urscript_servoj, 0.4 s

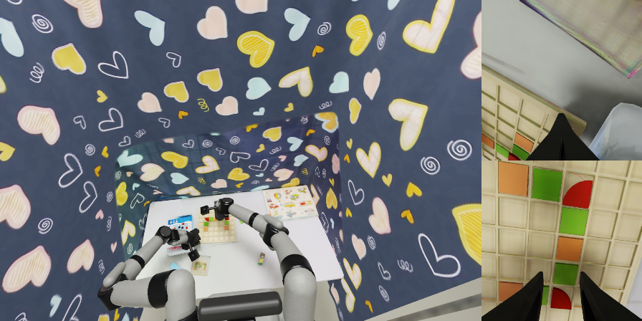R joints -50 -4 -61 -56 -16 36 -61, 523 85 42, 3 19 -98, 99 11 5, 32. L joints -28 62 -46 -100 -58 -41 -32, 398 198 18, 15 -36 -92, -28 88 -39, 0. Camera -87 -1 1164, 67 -4 -74, -8 -100 -1
servoj([-0.8650, -0.0718, -1.0582, -0.9688, -0.2775, 0.6284, -1.0634]) # right
rq_move(163) # right
servoj([-0.4929, 1.0818, -0.8075, -1.7454, -1.0131, -0.7208, -0.5606]) # left
rq_move(255) # left

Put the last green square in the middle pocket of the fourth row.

servoj([-0.9343, 0.0986, -1.1578, -1.1020, -0.2606, 0.5386, -1.1269]) # right
rq_move(145) # right
servoj([-0.4912, 1.0805, -0.8124, -1.7450, -1.0115, -0.7192, -0.5702]) # left
